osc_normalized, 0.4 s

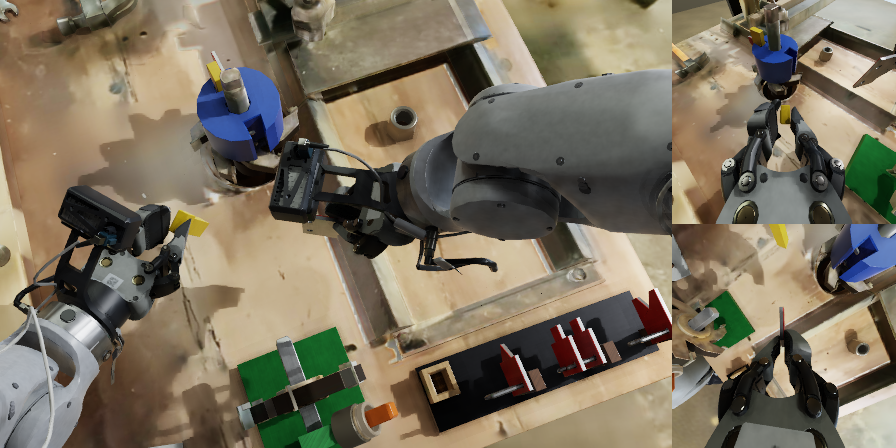R 427 -29 156, 24 46 -86, 89 -46 -1, 5. L 487 147 132, 66 -65 -38, -70 -71 0, 12. Camera 223 42 798, 30 -9 -95, -29 -96 0

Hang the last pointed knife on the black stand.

[-0.160, -0.082, 0.012, 0.012, -0.008, 0.467, 1.00, 0.000, 0.000, 0.000, 0.000, 0.000, 0.000, 1.00]
